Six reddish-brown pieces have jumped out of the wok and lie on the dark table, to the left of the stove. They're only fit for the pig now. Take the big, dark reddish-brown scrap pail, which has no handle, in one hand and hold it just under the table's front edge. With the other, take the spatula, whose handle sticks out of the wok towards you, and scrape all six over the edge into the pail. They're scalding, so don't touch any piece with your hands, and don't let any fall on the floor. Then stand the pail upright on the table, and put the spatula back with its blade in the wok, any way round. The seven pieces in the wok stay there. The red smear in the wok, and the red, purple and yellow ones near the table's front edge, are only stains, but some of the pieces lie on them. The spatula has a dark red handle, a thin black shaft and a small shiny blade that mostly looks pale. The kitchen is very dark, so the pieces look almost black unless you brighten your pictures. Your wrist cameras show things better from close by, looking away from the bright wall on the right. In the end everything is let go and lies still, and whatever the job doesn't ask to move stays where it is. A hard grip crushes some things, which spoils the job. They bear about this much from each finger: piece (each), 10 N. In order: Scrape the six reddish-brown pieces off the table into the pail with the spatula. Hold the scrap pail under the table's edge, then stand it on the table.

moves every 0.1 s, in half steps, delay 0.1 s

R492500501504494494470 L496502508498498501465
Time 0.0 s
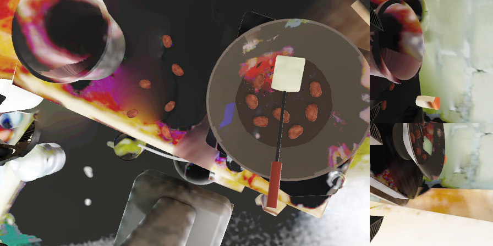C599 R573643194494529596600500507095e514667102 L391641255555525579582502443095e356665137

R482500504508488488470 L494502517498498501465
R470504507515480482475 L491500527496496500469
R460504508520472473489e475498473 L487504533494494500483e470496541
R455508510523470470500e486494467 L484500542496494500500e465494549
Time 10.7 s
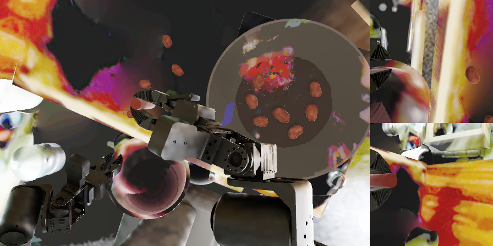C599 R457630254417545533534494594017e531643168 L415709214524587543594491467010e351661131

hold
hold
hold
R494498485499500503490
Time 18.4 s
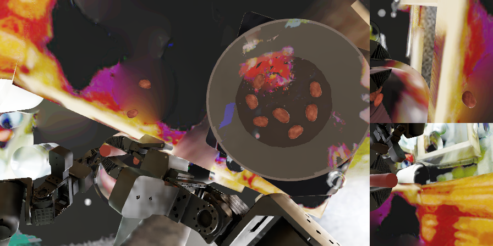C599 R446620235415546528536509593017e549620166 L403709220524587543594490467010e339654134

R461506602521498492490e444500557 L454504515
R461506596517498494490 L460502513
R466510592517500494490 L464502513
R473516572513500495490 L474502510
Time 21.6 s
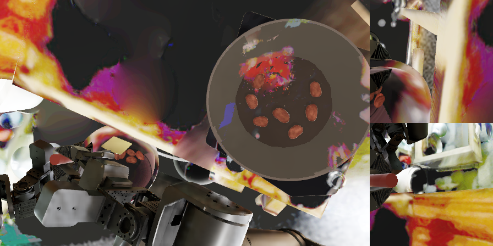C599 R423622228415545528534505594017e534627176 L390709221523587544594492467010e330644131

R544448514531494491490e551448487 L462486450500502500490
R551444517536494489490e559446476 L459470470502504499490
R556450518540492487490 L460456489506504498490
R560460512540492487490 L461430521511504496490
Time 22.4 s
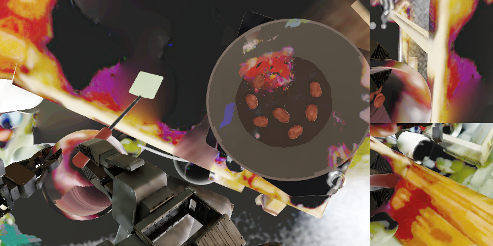C599 R445605234418538543521450584017e555615159 L377687222534580549590487458010e324626121

R577512484547494489490e542524388 L453398556517506494490
R584526479545494490490e534522379 L459398562517508494490
R593534480542494493490 L462400570518506496490
R606542480536496493490 L477412581515502494490
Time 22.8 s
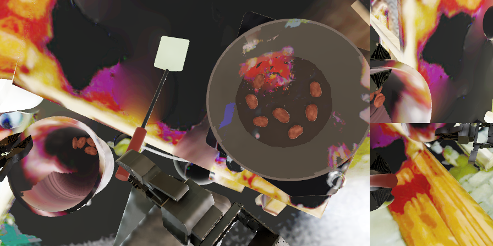C599 R462607230418528550511422561017e564617136 L370666234542572555586487451010e320621125

R615546476530500493490 L489426590515498494490
R619546470522500496490 L506446600514494497490
R619546464514500497490e504452426 L519462608511492496490
R621546463512502498490 L535484611509490495490
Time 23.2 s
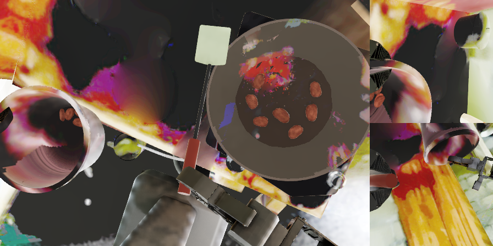C599 R484615223417519553507410543017e567609115 L369653252543565563587489452010e314620141

R619544460512502498490 L540500613507486497490
R615548464508502499490 L547508608506486498490
R608550464508500499490 L546510607506488498490
R584566473506502498490 L540510596504488499490
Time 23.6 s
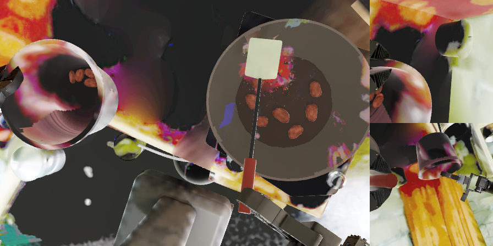C599 R507623214417515554505406534017e567602108 L378652276538560570591490460010e311615163

R565574484504502499490 L535512587502488499490
R533572490 L526522565503492501490
R517568500 L517534545503494501490
R504554500 L505542524
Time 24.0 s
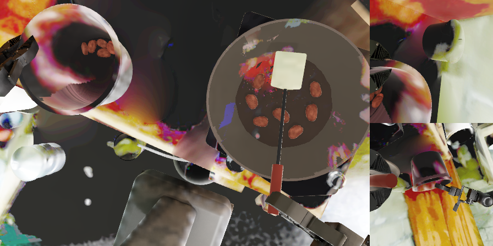C599 R518637211417515554503405531017e567607109 L385655292534558574593490465010e313607180

R501546502 L500542511
R501522502 L497526503
R500506500 L498510501
L497506499
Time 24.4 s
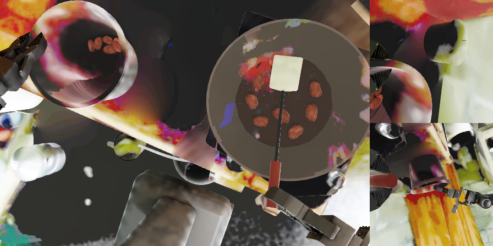C599 R519645211417515554504405532017e566612110 L386660294533557575594490467010e314606183

L499506498
L499506498
L499504498
L499504498
L499504498
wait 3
R500500500500500500539 L499500498500500500540
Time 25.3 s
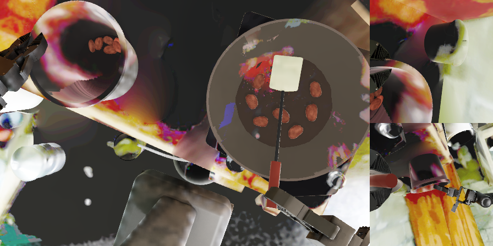C599 R519645211417514554504405532017e566612110 L386661294533558575594490467010e314606183

R502500499500500500539 L499500498500500500540
R507500495500500500533 L498490501502500499539
R512498493500500500514 L496482501502500499521
R528498483 L496458495502500499509
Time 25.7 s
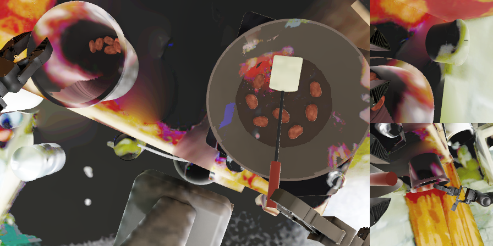C599 R520644210417514554505405531054e566611110 L385661294532558575594491466051e314606182

R541496474 L496440489
R554494467 L490428480
R558494466 L485428471
R546496474 L486440473
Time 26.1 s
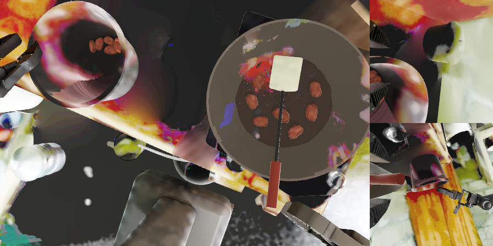C599 R528643204417514554505405531054e566609109 L384651289532559574594491466054e313608178

R532498484 L487452477
R516500492 L493474488
R506502498 L497486499
L499494503
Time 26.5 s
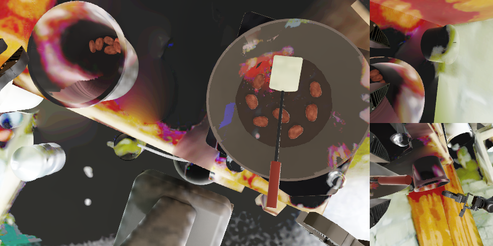C599 R533642201417514555505405532054e567608109 L382644285533558575594491466054e312611174

L499494503
L499494503
L498494501
L498496501
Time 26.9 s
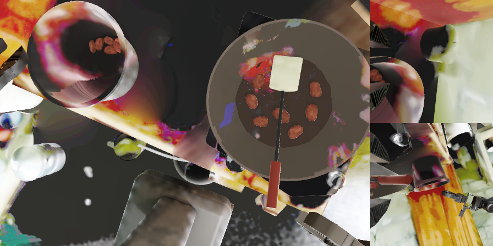C599 R533642201417514555505405531054e567608109 L382644285533558575594491466054e312611174

hold
hold
hold
hold
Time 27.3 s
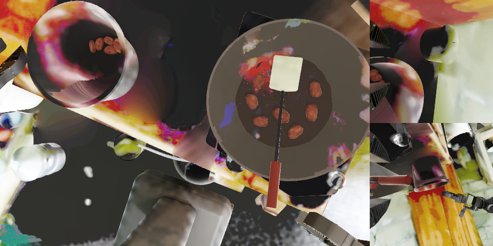C599 R533642201417514554505405531054e567608109 L382644285533557575594491466054e312611174

hold
hold
hold
hold
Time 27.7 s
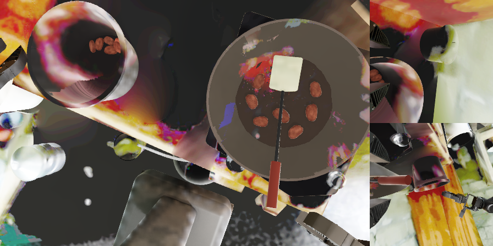C599 R533642201417514554505405531054e567608109 L382644285533557575594491466054e312611174

hold
hold
hold
hold
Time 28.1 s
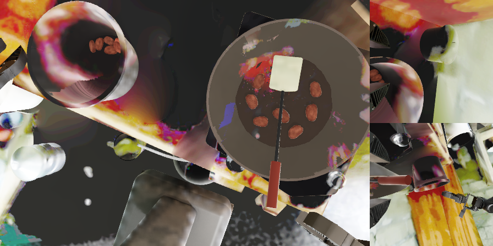C599 R533642201417514554505405531054e567608109 L382644285533557575594491466054e312611174

done
